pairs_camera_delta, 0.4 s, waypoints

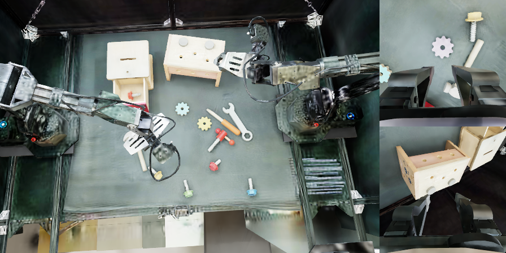R 103 -198 853, -50 -33 80, -83 -9 -55, 43. L -122 50 917, 11 35 93, -74 65 -16, 26. Camera 995, 0 -29 -96

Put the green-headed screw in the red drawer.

R: position x=+0 y=+3 z=+13 rotation rx=+0.1 ry=+1.9 rz=-0.1 grip=+1 | L: position x=+37 y=+81 z=-8 rotation rx=-3.5 ry=+7.0 rz=+16.9 grip=+1
